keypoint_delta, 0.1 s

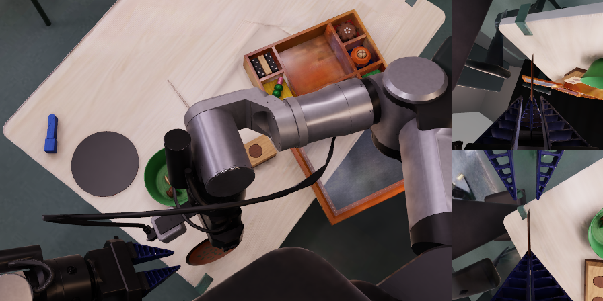R -17 974 115, -7 93 -35, -42 29 86, 4. L -94 981 72, 82 54 21, -42 30 86, 28. Camera 1105, 0 96 27, 100 0 0

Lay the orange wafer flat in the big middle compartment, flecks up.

R522496526481497498489496491 L496496500497501506501499498
